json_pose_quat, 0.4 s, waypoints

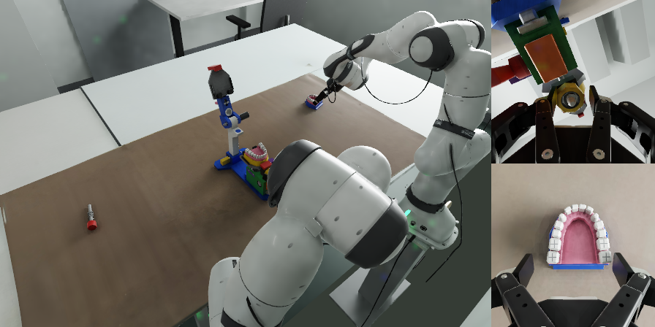R 643 -531 39, 47 13 -87, 25 -97 -1, 87. L 339 40 118, 98 20 1, -19 91 37, 46. Camera -175 522 868, 57 -42 -70, -59 -81 0
{"right": {"position": [0.643, -0.531, 0.039], "rotation": [0.037, -0.960, -0.123, -0.248], "gripper": 0.087}, "left": {"position": [0.339, 0.040, 0.118], "rotation": [0.680, 0.063, 0.701, 0.205], "gripper": 0.046}}

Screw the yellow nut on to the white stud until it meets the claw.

{"right": {"position": [0.664, -0.532, 0.016], "rotation": [0.033, -0.959, -0.122, -0.254], "gripper": 0.088}, "left": {"position": [0.334, 0.031, 0.120], "rotation": [0.683, 0.074, 0.700, 0.194]}}
